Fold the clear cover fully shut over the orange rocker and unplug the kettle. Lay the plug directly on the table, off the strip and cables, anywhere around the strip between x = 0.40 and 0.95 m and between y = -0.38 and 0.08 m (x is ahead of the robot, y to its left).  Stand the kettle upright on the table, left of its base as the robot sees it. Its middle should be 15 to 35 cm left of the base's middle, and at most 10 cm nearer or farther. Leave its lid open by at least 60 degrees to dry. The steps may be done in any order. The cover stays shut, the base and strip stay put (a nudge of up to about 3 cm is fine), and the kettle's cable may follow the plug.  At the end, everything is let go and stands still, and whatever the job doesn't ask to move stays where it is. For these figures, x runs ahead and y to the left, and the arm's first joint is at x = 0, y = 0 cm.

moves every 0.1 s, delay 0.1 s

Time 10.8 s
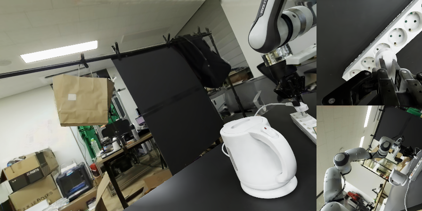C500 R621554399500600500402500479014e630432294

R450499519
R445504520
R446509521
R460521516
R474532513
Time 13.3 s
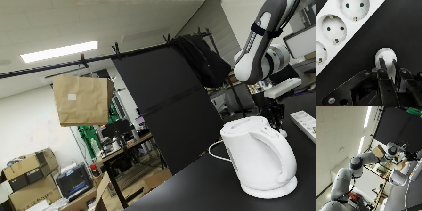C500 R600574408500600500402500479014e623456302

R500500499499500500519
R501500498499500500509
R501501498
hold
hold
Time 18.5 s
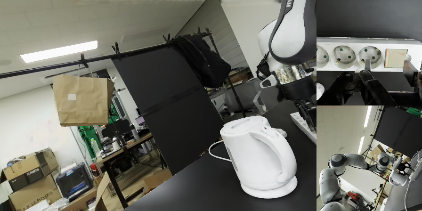C500 R600567367500600498451498413056e629422285

R492407491501483500500
R485402490501480499500
R479404489501478499500
R461421491501476499500
R445437493501474499500
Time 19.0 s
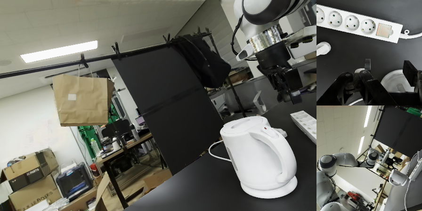C500 R592536367499600499471499404055e631411274

R432463496500475499500
R423482499500476499500
R425497502500479499500
R429507506500481499500
R440515509500485499500
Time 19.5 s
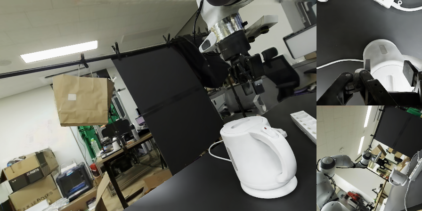C500 R565521364499600500498500400055e627411271

R449519510500488499500
R463522510500492499500
R472522509501494499500
R482518507501496499500
R488513505501497499500
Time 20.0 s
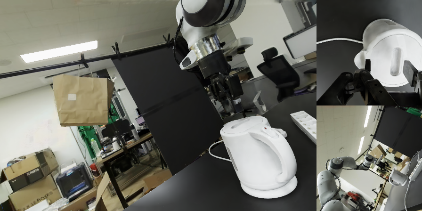C500 R549528366499600499509499400055e619419278

R492507504
R495503503
R497501502
R498500501
hold
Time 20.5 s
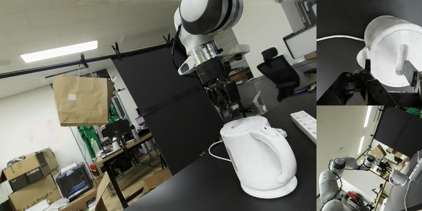C500 R547530367499600499509499400055e617422280

hold
hold
hold
R502501501
R502501501
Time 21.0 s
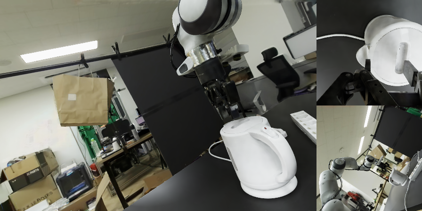C500 R546530366500600499511499401055e617422279

hold
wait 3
R500507501500502500500
R501514502500504500500
R501517501500504500500
R500518500500503501500
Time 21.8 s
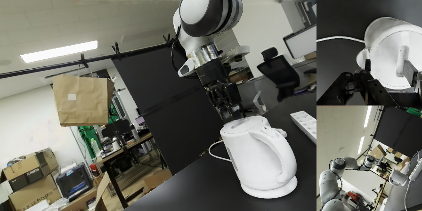C500 R547531367501600499510499401055e617422280

R499512499501503501500
R499506499501503501500
R499502499501503501500
R499501499501503501500
R499501499501503501500
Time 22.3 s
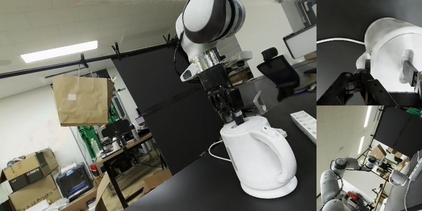C500 R547536367501600499510499401055e616424281

R499501498
R500501498
R501501497
R501501497
R502501497
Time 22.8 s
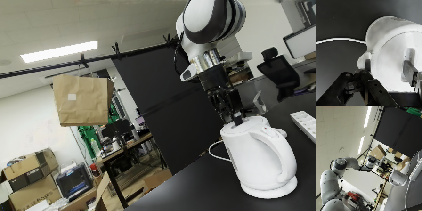C500 R547536368500600500508500400055e616424281

R502501497
R502501497
R502501497
R502501497
R502501497
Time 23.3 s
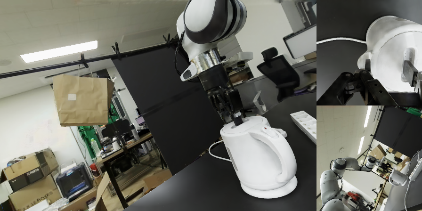C500 R547536368500600500507501400055e616423281

R502501497
R501501497
R501501498
R501501498
hold
R501501499499500499460
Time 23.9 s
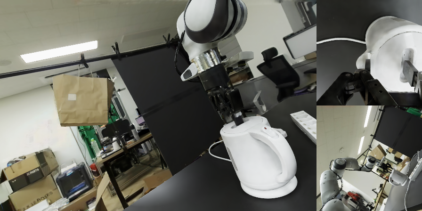C500 R547536367500600500507500400055e616423280

R501501499499500499460
R501501498499500499460
R500502499499500500460
R500502499499500500460
R500502499499500500460
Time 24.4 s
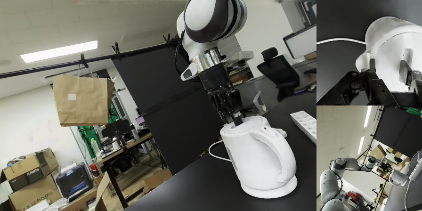C500 R547535367500600500507500400042e616422280

hold
R500502499
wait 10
R500498499504500500490
R500495499508500500490
R500490499514500501490
R500486499519500501490
R500484498522499502490
R500484497523499502490
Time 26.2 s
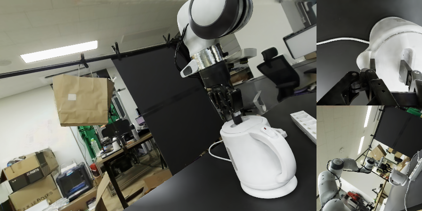C500 R547533367500599511507511401042e617419276

R501484496523499502490
R501485496521499502490
R500487495519499503490
R500488495517499503490
R500489495516499502490
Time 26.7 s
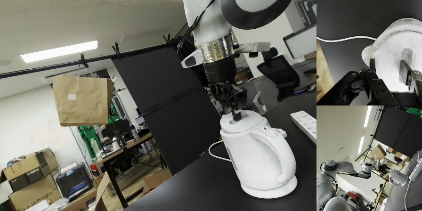C500 R547529365499593536507536407042e617411267

R500490495514499502490
R500491495513499502490
R500491495513499502490
R500492495513499502490
R499492495512499502490
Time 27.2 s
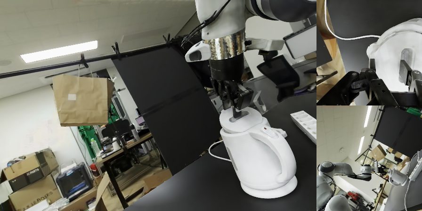C500 R547526364497585552506552415042e616409261

R499492495512499501490
R499493495512499501490
R499493495512499501490
R499493495512499501490
R499493494512499501490
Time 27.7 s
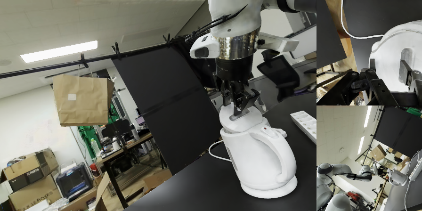C500 R547523362496576565505565424042e615407256

R499493494512499501490
R499493494512500501490
R499493494512500501490
R499494494513500501490
R499494493513500501490
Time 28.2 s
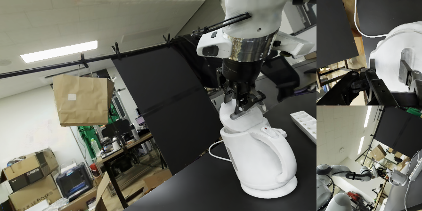C500 R548521360494566575505575435042e614406253

R499494493513500501490
R499494492514500501490
R499494491515500501490
R499494490516500501490
R499494489517500501490
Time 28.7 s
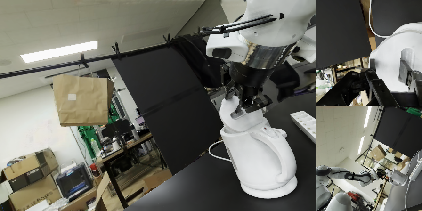C500 R548520358494554584503584447042e613405250

R499494489518499501490
R499495488519499501490
R499495487519499501490
R498496489518499500490
R496497491517499500490
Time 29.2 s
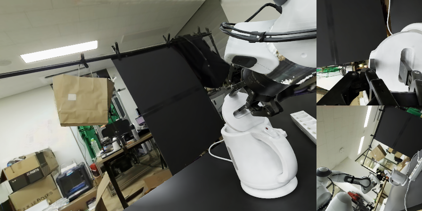C500 R549518353494532595501595468042e611405246

R495498495513499500490
R495498498510498499490
R494499500506498499490
R494499502503498499490
R495499502
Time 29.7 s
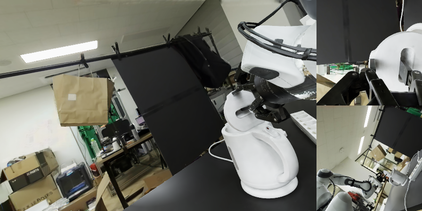C500 R549517350493519598500598481042e607407244

R495499502
R495499502
R495499502
R495500502
R496500502
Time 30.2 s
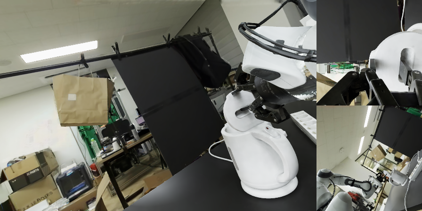C500 R549517350493518598501598482042e607407244

R496500502
R497500502
R497500502
R497500501
R497500501
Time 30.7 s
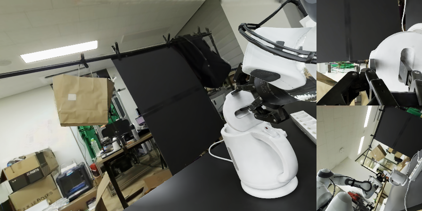C500 R549517350492518598501598483042e606407245

R497500500
R497500500
R497500500500500500525
R497500500500500500525
R498500500500500500525
R500499500500500500517
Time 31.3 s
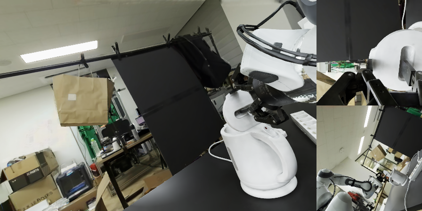C500 R548518350492517598501598483054e606408245

R503498501500501500507
R504499500
R504499500
R504499500
R504499500
R504499500
R504499500
R504499500
R504496492
R505493484
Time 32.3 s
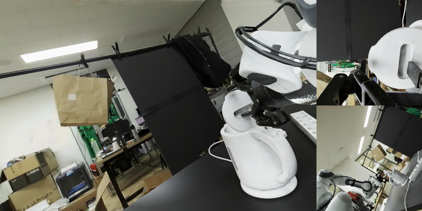C500 R547518351492517598501599483066e605408245

R505488486493505504500
R504482489487509507500
R503473496479514512500
R502465505474517515500
R503462513471519517500
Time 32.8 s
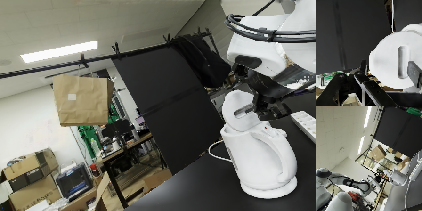C500 R550516348500527596495596473066e610405244

R504463518470520517500
R505471520470520517500
R504479521471520517500
R503490522471520517500
R503497523471520516500
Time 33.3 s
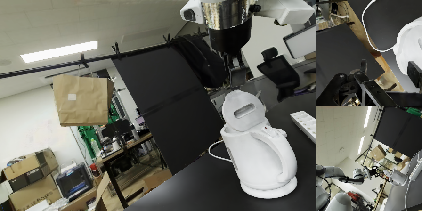C500 R553503355515568572460571442066e623400245

R502504525471520515500
R501511528471521515500
R500518528470521513500
R499523528469521513500
R496526524469520512500
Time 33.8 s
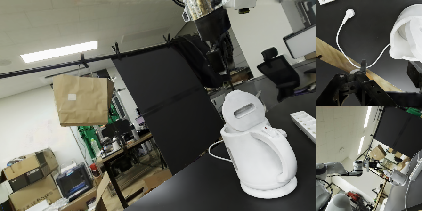C500 R557501363512591541432537436066e622402251

R494527522469520512500
R493534520475516509500
R492540519480512507500
R491550513487507503500
R490556506491503501500
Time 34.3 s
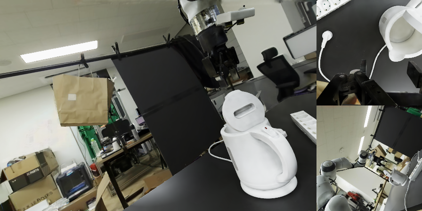C500 R559510373500600506414503449066e616412266

R490552500494501499500
R490545497496500499500
R491533497
R492524497
R493515497
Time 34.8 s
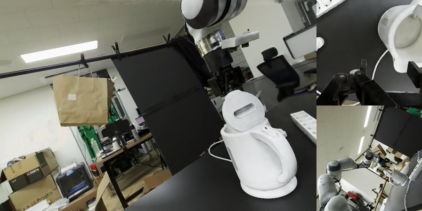C500 R559525375500600502413501450066e612419273

R494511497
R494509496
R494509496
R494509496
R494509496
R495508496
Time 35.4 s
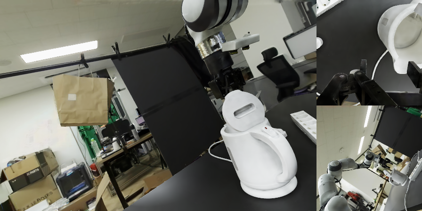C500 R558526375500600501413500450066e611419273

R497506498
R499503499
hold
R501498499
R501498498
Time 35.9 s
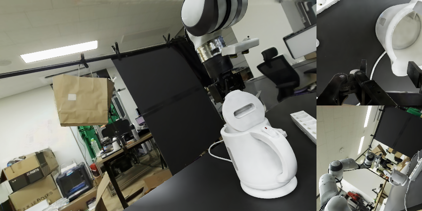C500 R557528374500600500413500450066e611421274

R501498498
R501499498
R501499498
hold
hold
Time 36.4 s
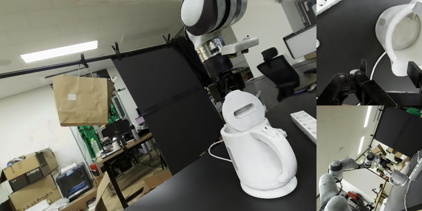C500 R557528374500600500413500450066e611421274

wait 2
R504506492500500500478
R507513485500499500478
R510524480500498500481
R510533479501497500492
R508535483502497501500
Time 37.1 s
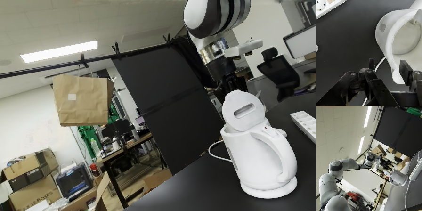C500 R558532371501600498413500450044e611421274

R506534489502497501500
R504526494502498501500
R502520498502498501500
R500512501502498501500
R500507502502498501500
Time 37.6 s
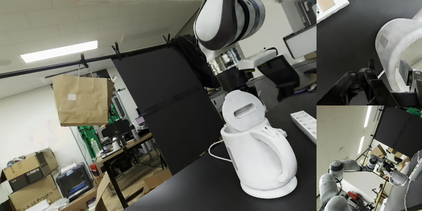C500 R560542367501600498413500450044e610421275

R499505502502498501500
R499504503502498501500
R499504503502498501500
R500504502
R500503500
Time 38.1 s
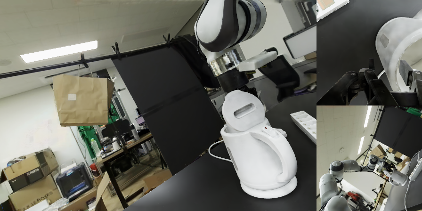C500 R560543368501600499414500449044e610422275

R500502500
hold
hold
hold
R500499499500500500460
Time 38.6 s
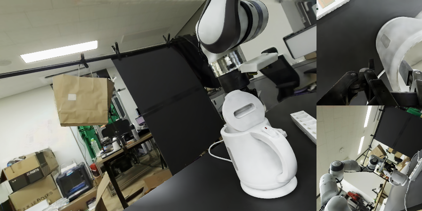C500 R560544368500600500414500448044e610422275

R500499499500500500460
R500499499500500500460
R500499499500500500470
R500499500500500500481
R500499499500500500491
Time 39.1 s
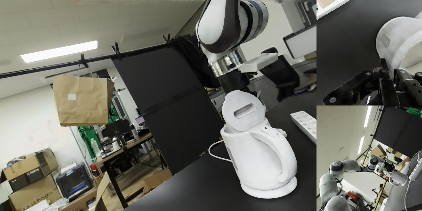C500 R560544368500600500414500448008e610422275

R500499499500500500494
R500499499500500500494
R500499499500500500494
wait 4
R500492499
R500484499
R500478499
R501472499
R502471500
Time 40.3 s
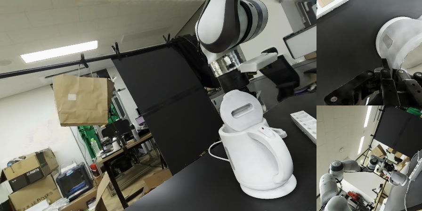C500 R559543368500600500415500448006e610421275

R503472500
R504478500
R505483500
R505487500
R506488500
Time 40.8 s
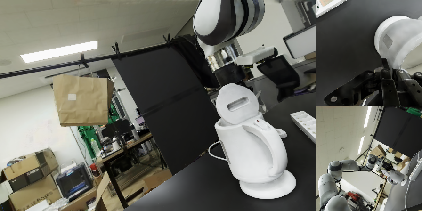C500 R559538368499600500415499448006e611420273

R505489500
R503491501
R502494501
hold
hold
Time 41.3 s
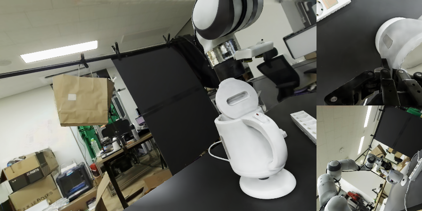C500 R560535368500600499415499448006e612418272

R500503501
R499503501
R499503501
R500503501
R491503497
R482502494
